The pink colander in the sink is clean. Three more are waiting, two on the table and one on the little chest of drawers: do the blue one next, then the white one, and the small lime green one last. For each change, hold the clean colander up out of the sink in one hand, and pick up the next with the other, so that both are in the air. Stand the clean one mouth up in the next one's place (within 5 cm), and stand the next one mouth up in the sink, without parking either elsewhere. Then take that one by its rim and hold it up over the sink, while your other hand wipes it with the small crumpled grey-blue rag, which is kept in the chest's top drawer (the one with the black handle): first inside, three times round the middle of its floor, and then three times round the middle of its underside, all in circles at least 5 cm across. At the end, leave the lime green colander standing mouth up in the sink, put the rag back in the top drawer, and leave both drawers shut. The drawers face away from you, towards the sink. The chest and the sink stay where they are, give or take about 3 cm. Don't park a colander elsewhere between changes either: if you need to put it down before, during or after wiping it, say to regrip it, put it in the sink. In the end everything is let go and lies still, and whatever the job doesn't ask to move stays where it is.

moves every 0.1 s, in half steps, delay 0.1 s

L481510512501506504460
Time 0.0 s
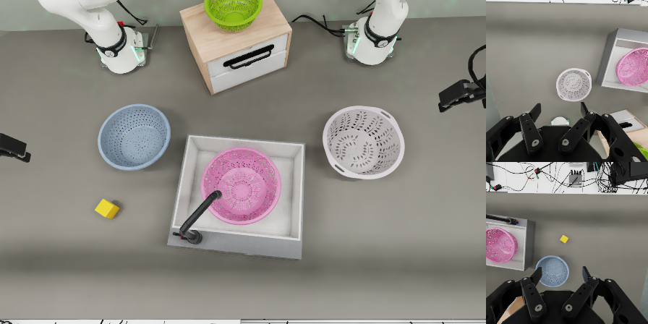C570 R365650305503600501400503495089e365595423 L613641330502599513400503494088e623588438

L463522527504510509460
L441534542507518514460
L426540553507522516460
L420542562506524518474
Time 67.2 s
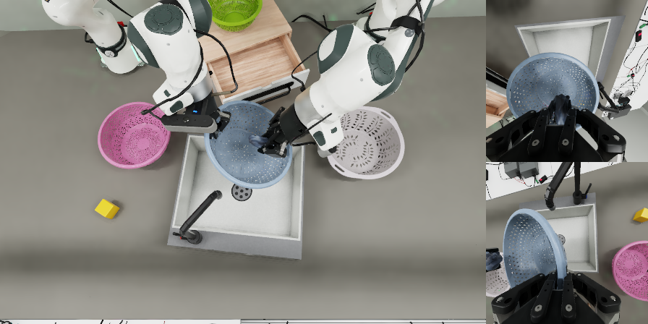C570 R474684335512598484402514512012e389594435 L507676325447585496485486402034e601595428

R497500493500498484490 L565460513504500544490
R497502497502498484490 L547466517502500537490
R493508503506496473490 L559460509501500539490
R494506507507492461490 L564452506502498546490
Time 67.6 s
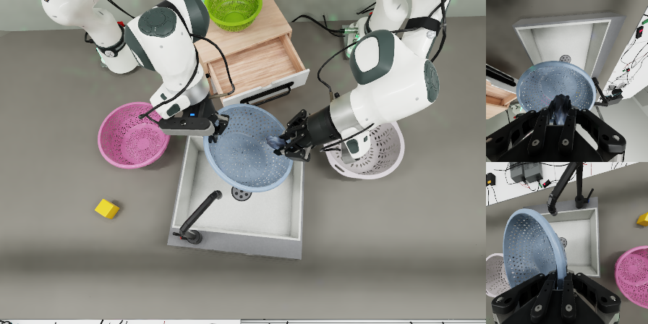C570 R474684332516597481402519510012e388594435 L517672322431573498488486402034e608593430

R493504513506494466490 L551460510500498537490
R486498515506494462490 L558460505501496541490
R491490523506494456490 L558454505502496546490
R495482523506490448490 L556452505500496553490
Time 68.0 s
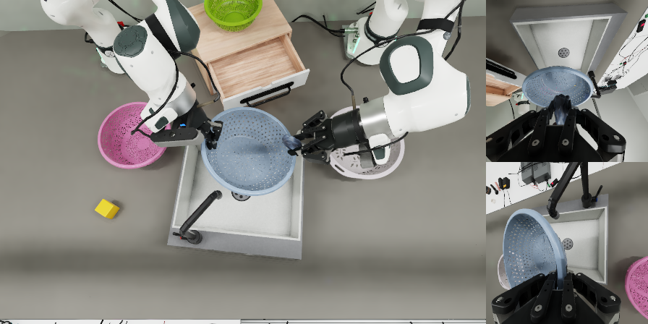C570 R474686328530594483405531507012e387594434 L524668320421561499491487401034e612592430

R489480520506490446490 L559454501500494555490
R485476519506492446490 L549458503501492558490
R488472518504492446490 L536464504501492558490
R492468519504492446490 L518472504501492558490
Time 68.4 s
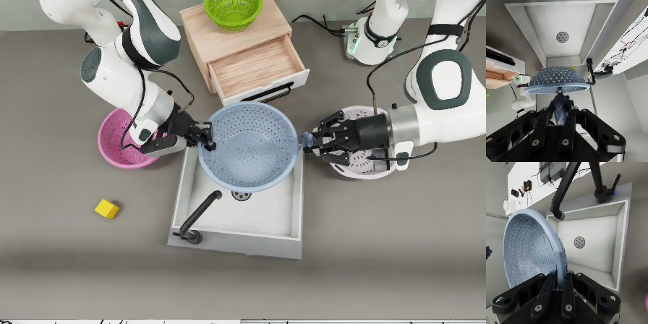C570 R474685327556582488418557501012e383593433 L533660319407536501495489401034e616592428

R495466521504490446490 L505482503501490558490
R497462524507490444490 L489492504501490558490
R499458522505490444490 L476500507502488556490
R500458518505490444490 L459508511502488556490
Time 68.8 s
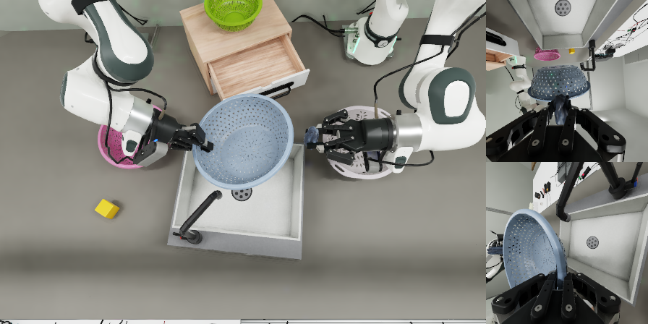C570 R473682326574567491432574498012e381593432 L533657321401512501498491400034e617593425

R501458515505490444490 L443512516502488556490
R502462509505492444490 L432516519502486556490
R502466502505492444490 L428522520502486556490
R502478500505496458490 L452518512501486539490
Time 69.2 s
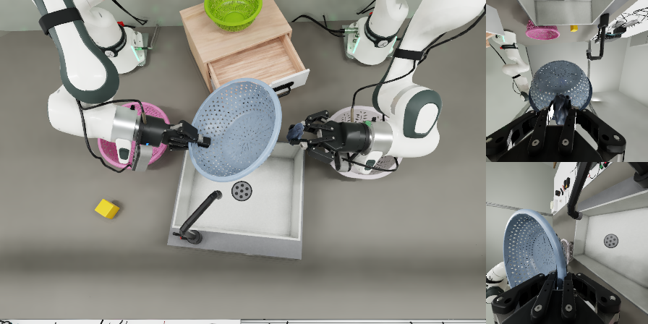C570 R472676327591542498458590494012e378593429 L522659325402480499501496400034e613598417

R502478498505496460490 L453520510501484539490
R505472495504496456490 L453516508501484539490
R507470495503496462490 L464510504501484533490
R504474491502498464490 L459506499501484525490
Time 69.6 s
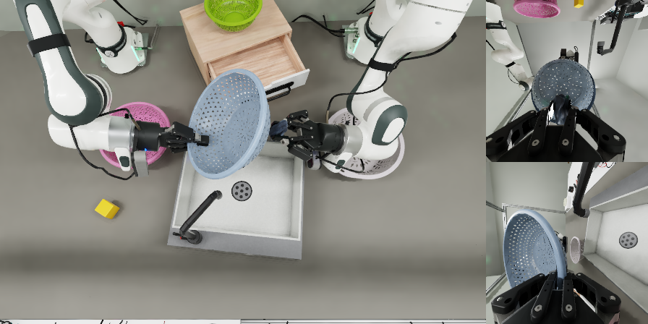C570 R472675327596527503473596494012e378595425 L514661328407463498503499400034e609604411

R505474487502498466490 L459498491498484516490
R507470487504498466490 L458488486497486512490
R505472487503500468490 L460486485498486510490
R505476485502500474490 L467488484497486505490
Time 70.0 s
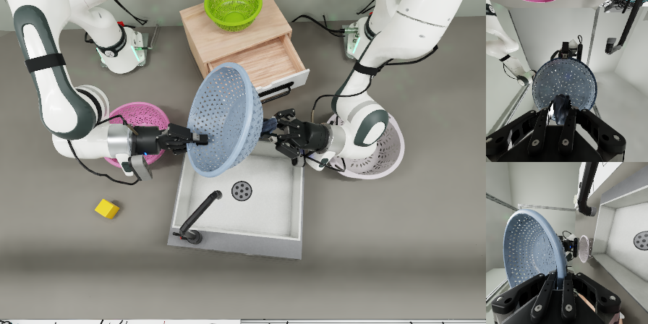C570 R472672327599512507489599494012e379598420 L506660330412452496504501400034e606608407

R505478487503502478490 L473494482497486503490
R507478489502502480490 L478498481498486502490
R507478489502502482490 L480500479498486500490
R506478491502502482490 L480502479498486498490
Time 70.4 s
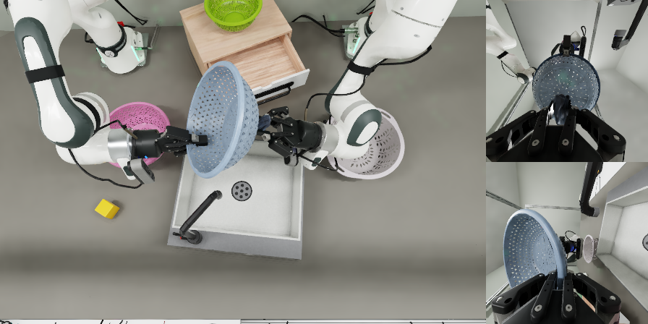C570 R472672327600505508496600495012e380600417 L503657331414450497504500400034e605608407

R505478489502502482490 L478502479498486498490
R505480489502504482490 L480502479500486498490
R505482489501504486490 L484506480500486498490
R504482491503504488490 L490508481500486498490
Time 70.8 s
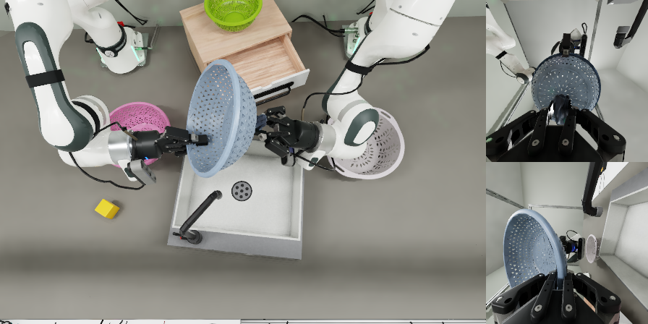C570 R472671327600501509499600495012e380601416 L500656330414450497504500400034e604608407

R504482491503504488490 L494510482500486498490
R504480493503504488490 L496512481500486498490
R503486495502504492490 L496512481500486498490
R501494496 L496512481500486498490
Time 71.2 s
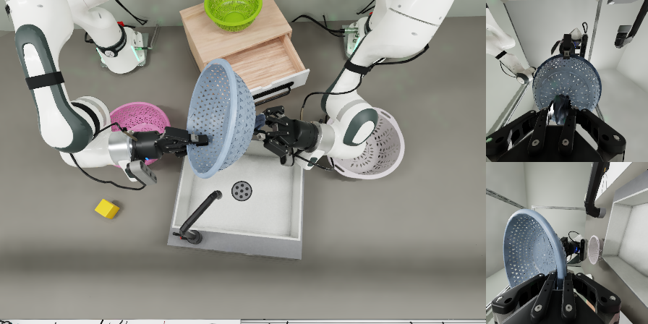C570 R472669326600498508503600495012e380601415 L500656330414450496505500400034e604608407

L495510487500488498490
L497508495500492500490
L500504500
L504502501
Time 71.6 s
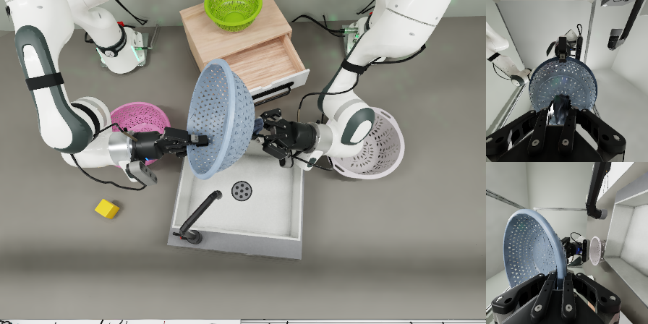C570 R473669325600496507504600495012e380601415 L498657328414450492509500400034e603609408

L508502502
L508500502
L505500503
L503496503
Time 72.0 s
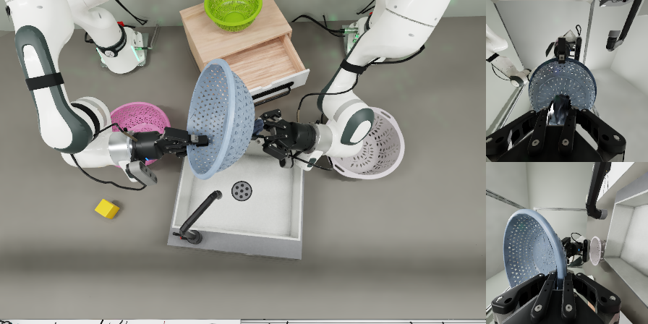C570 R473669325600496507504600495012e380601415 L499658327414450491510500401034e603609407

L503496505
L503494505
L503494505
L487486505498500498490
L470478506497500497490
L458466503496500489490
L449458499498500481490
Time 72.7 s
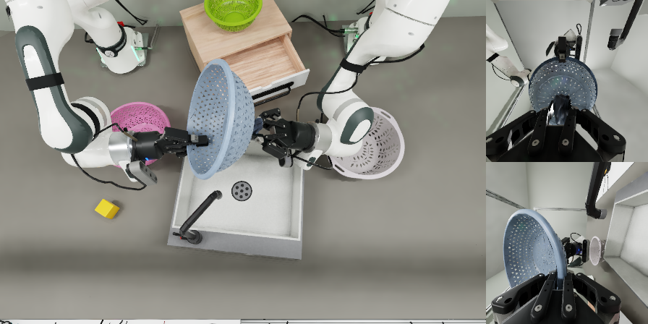C570 R472669325600496507504600495012e380601415 L498657328414450491510500401034e603608408

L454456494501500478490
L464456494503500476490
L489440495504502482490
R503504505 L508420502504504491490
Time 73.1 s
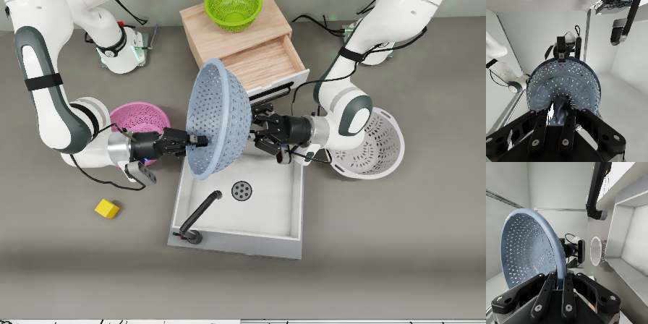C570 R472668325600495506505600496012e380601415 L492652328410459490512497401034e603603414

R506504508 L510428537503506495490
R507504506 L507446569503506495490
R505506505 L502468580503506495490
R503506503 L485508577505506495490
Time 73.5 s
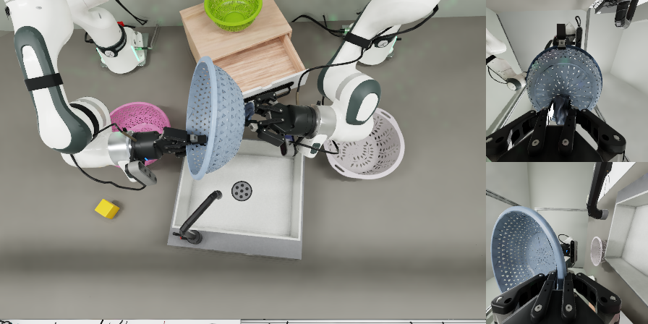C570 R472668325600495507505600495012e380601415 L494642331409460490512497401034e605598420

R500504500 L470540567503504497490
R498504498 L462556551
L456570521
L454578496
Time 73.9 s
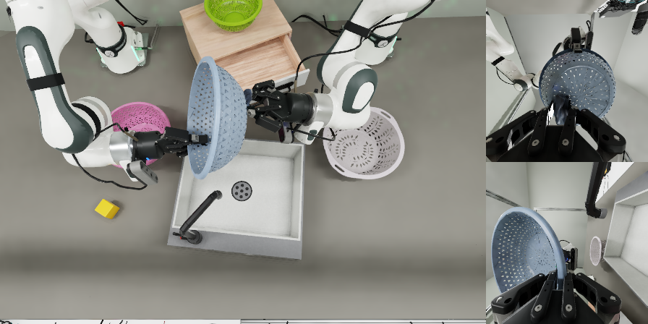C570 R473669325600496507504600496012e380601415 L492647341408462491511498401034e606596424

R498496502 L456576476
R498496502 L459568446
R498496502 L460558421
R498496502 L464544414
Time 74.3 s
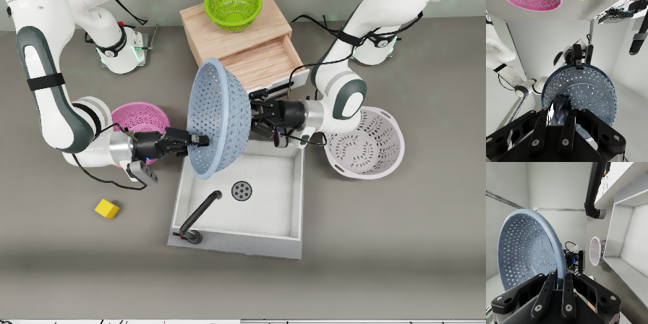C570 R473669325600496506504600496012e380601415 L489658340407464490511499401034e603600418

R500496502 L475522402
R501498504 L487504396
R501500504 L493492402500506502490
R501502504 L507462407500508500490
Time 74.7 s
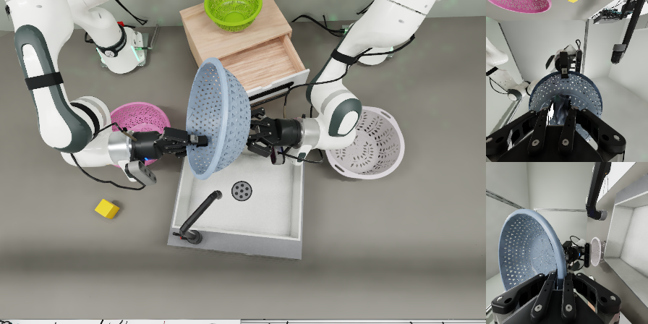C570 R472668325600496506504600495012e380601416 L488662327408462488514498401034e600607411

R501502504 L516440411500510498490
R501504504 L524412440500510498490
R501502504 L530394468500510498490
L526394520501508496490
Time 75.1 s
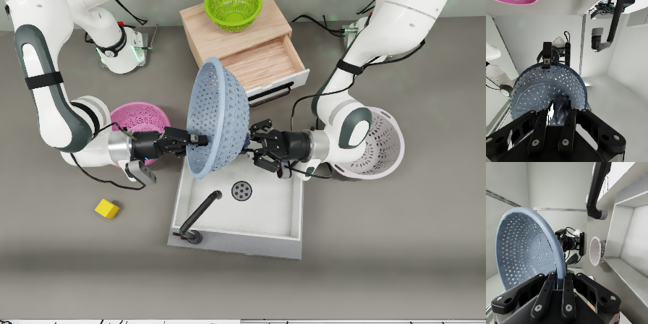C570 R472669325600497507504600495012e380601416 L492653316409460488514498401034e602608409

L521398562501508494490
L509430596502508492490
L499460615504508493490
R499502496 L493484611504506493490
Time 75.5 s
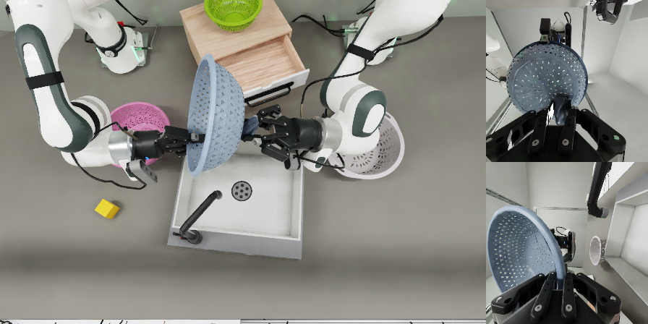C570 R473668326600496508504600495013e380601416 L496639321409459489513497401034e606601416

R499504496 L481514602503506495490
R499504496 L471534592
R499502494 L466542576
R499500494 L461558555
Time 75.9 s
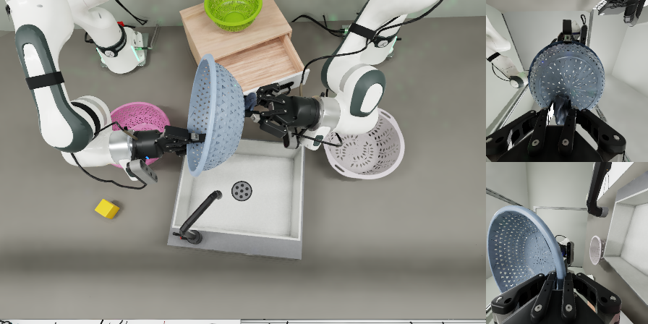C570 R473669326600496508504600495013e380601416 L495641335408461491510499401034e608596423

R499500494 L457566535
R499498494 L459566519
R499498496 L458570488
R501496496 L457574462
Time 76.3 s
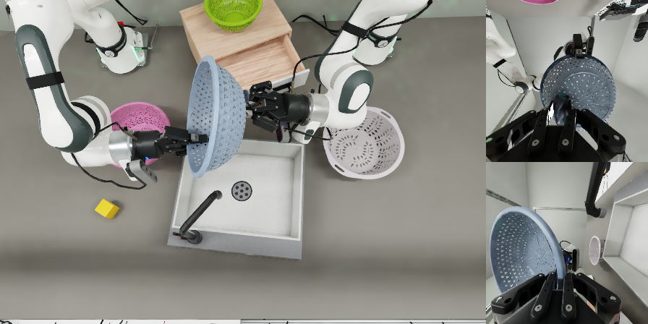C570 R472669326600497507503600495013e380601416 L491651342407463491511499401034e606597422

R501496496 L459566448
R501496496 L462550422
R501496496 L468536405
R500496498 L475522404
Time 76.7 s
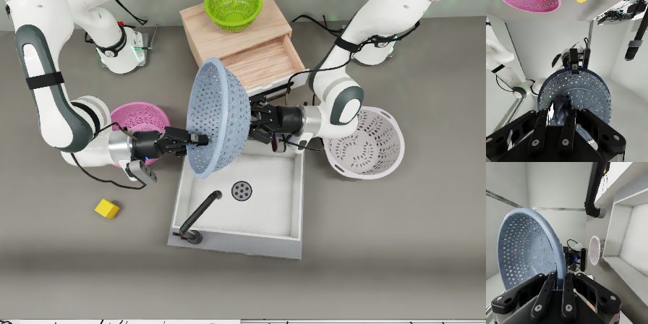C570 R472669326600497507503600496012e380601416 L488660336408463489512500401034e602603415

R504496499 L488500401497504503490
R504498501 L497480403498506502490
R506498501 L501470412500508500490
R505500503 L513442425500510498490
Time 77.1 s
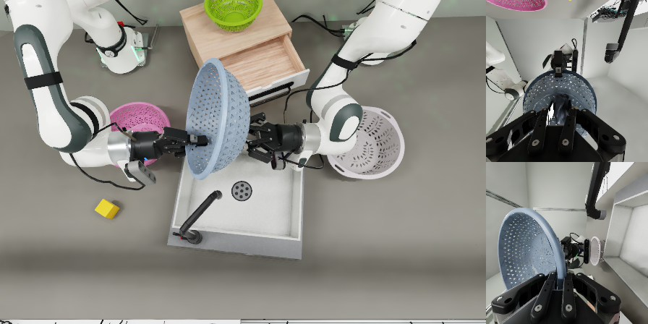C570 R472669325600497507503600495012e380601416 L488661323409461487514499401034e601609409

R503500503 L522418437500510498490
R503502503 L526400475501510496490
R503502503 L531388509501508496490
L521404550501508494490
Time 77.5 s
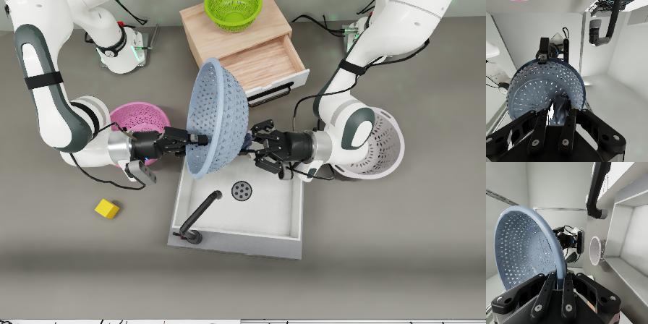C570 R472668326600497507504600495012e380601416 L493650315410459488514499401034e603608409

L512424583502508492490
R498504498 L505450594502508492490
R498504498 L495482602504506493490
R497504495 L486504606503506495490
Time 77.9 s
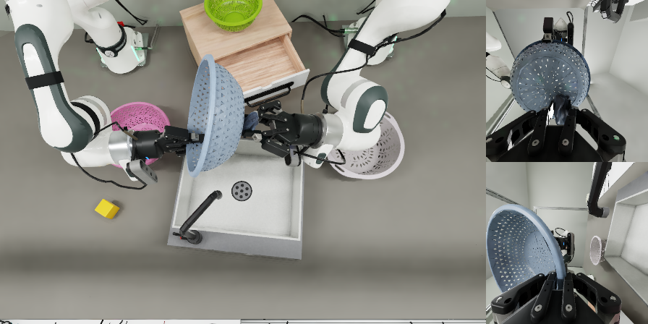C570 R473668326600496508504600495013e380601416 L496638323409460490512498401034e607600417

R497504495 L480514596503504495490
R497504495 L471534584
R497502495 L464548570
R499500496 L460552557
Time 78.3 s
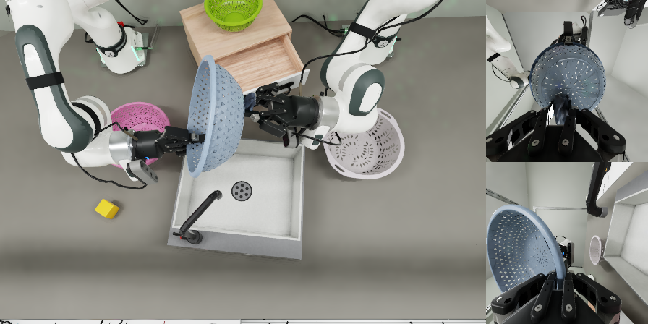C570 R473669326600496508504600496013e380601415 L495642335408462490511499401034e608596423

R499498496 L456564531
R499496496 L454572506
R498496498 L454572487
R500496500 L456568457
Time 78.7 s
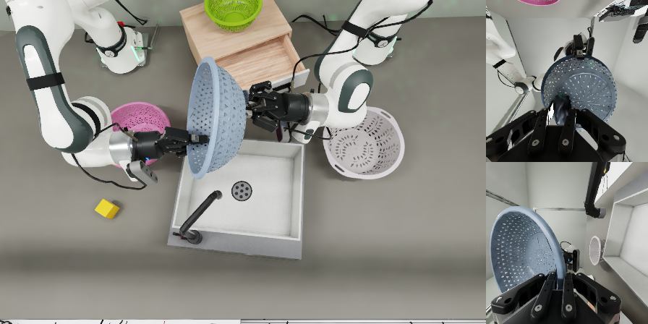C570 R473669326600497507504600496012e380601415 L491651342407464490511499401034e606597422

R500496500 L458560431499502506490
R500496500 L461548419497502505490
L472528406497504505490
R501496504 L482512398497504505490
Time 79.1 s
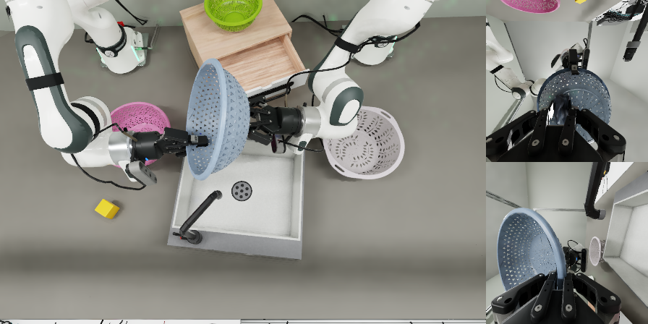C570 R472669325600496506504600496012e380601415 L488661335408464488512500401034e603603414

R503498505 L487500403495506503490
R503498505 L501470404498508502490
R503498507 L513444405500510500490
R503500507 L524412430500510500490
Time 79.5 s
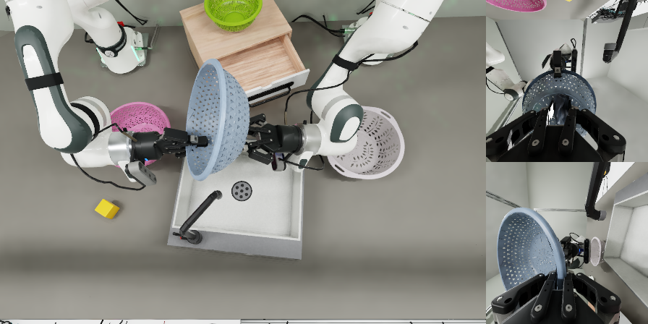C570 R472669325600496506504600496012e380601415 L489660322409461487514499401034e602609408

R503500507 L531392454500510498490
R501502506 L528390504499508496490
R501502506 L524392548499508494490
R499502504 L512420585501508494490
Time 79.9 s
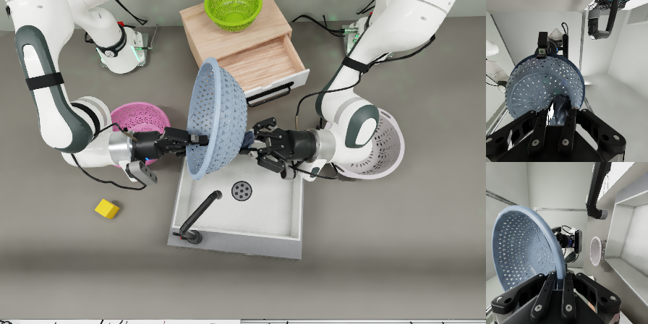C570 R473668325600496507504600496012e380601415 L494646315410459488514498401034e605606410

R498504502 L504450610504508493490
R498504502 L498476606504506493490
R496506499 L485504601505506495490
R496506499 L476524595
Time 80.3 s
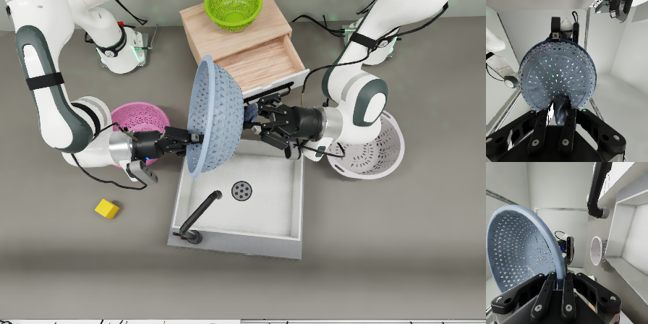C570 R473668326600495507505600496013e380601415 L496638327409461491511498401034e608598419

R496506499 L471534582
R496504499 L463552561
R498504500 L459562546
L458560530
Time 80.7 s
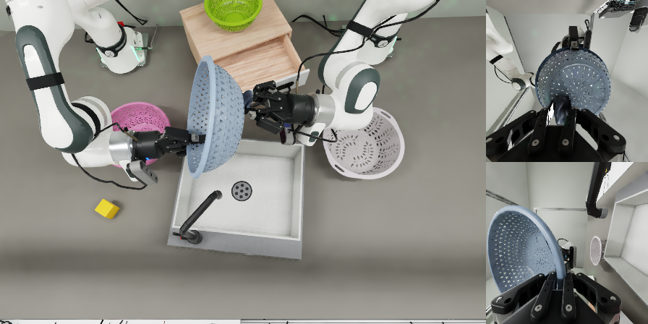C570 R473669326600496507504600496013e380601415 L493644338408462490511499401034e608596424

L457566499
L455572471
L459568456
L461554430
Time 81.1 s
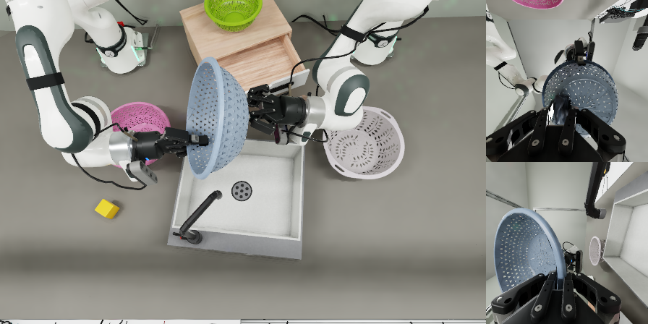C570 R473669325600497507504600496012e380601415 L489655341407464490511499401034e606599419

R500496502 L465542410497502505490
R500496502 L470530407495504505490
R500496502 L481506401495504503490
R501496504 L492488402496506501490
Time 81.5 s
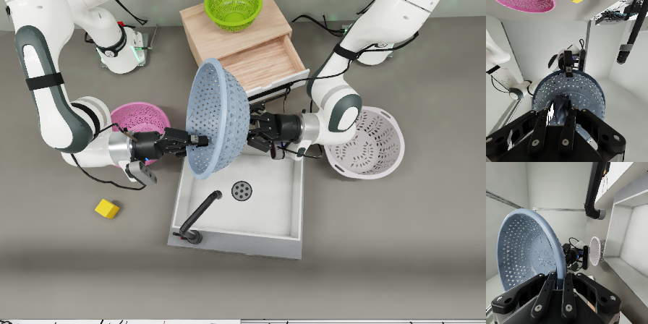C570 R472669325600497506504600496012e380601415 L487662331408462488513500401034e603606411

R501496504 L496476409498508502490
R501498504 L510446418498510500490
R501500504 L521422427500510498490
R501502504 L527400461500508498490
